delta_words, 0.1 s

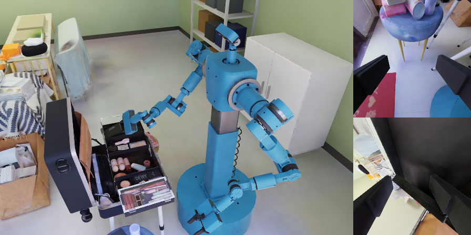R -364 1105 1505, -57 67 48, 19 67 -71, 57. L 83 1270 852, -71 67 -21, -28 0 96, 72. Base. Camera 1284, 0 56 83, 100 0 0

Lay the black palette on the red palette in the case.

R left 8 up 14 away 1 tipaway 2 ccw 7 tipright 1 open 6 L right 0 tipaway 0 B500500500
